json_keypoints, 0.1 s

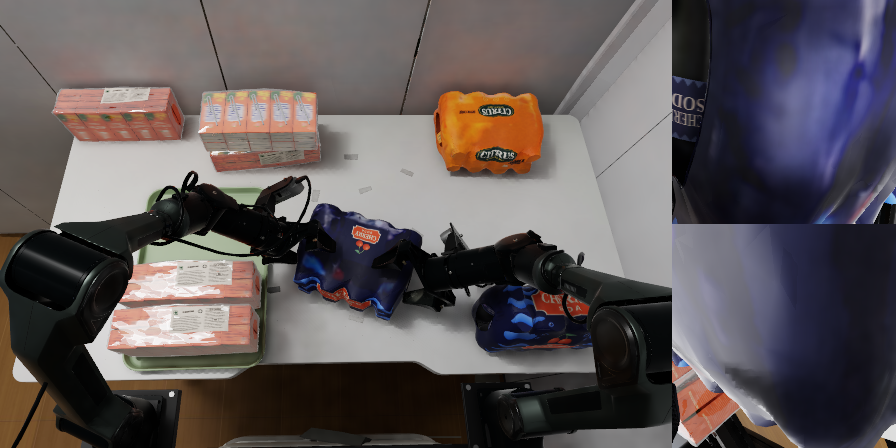R 224 -128 100, 7 74 -67, -41 -59 -69, 100. L 280 22 99, -6 -72 -69, -4 -69 72, 100. Camera 2 -2 862, 40 -3 -92, -1 -100 2
{"right": {"points": [215.5, -216.7, 181.1, 248.4, -92.7, 142.0, 199.5, -163.8, 58.9]}, "left": {"points": [287.9, 107.6, 182.3, 277.9, -20.0, 142.1, 283.0, 63.0, 55.9]}}

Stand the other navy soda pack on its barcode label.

{"right": {"points": [222.3, -208.7, 196.3, 254.5, -81.0, 171.2, 205.6, -142.6, 80.9]}, "left": {"points": [282.0, 96.2, 195.5, 264.4, -33.4, 165.9, 267.8, 42.6, 73.4]}}
